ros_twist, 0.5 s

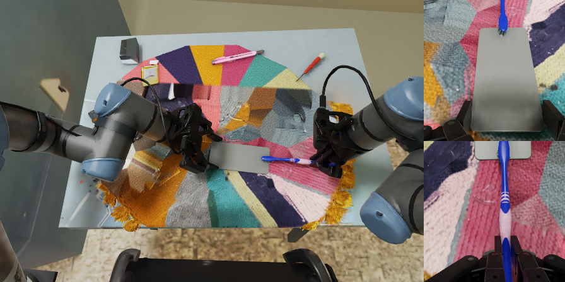R 381 -187 32, 2 30 -95, 100 -5 0, 12. L 394 57 10, -3 -71 -71, -100 4 0, 75. Camera 61 3 765, 44 8 -90, 9 -99 -5

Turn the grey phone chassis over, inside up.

right_twist: {linear: {x: 0.009, y: 0.172, z: 0.000}, angular: {x: -0.07, y: 0.01, z: 0.00}}
right_gripper: {position: 0.000}
left_twist: {linear: {x: 0.000, y: 0.000, z: 0.000}, angular: {x: 0.00, y: 0.00, z: 0.00}}
left_gripper: {position: 0.065}
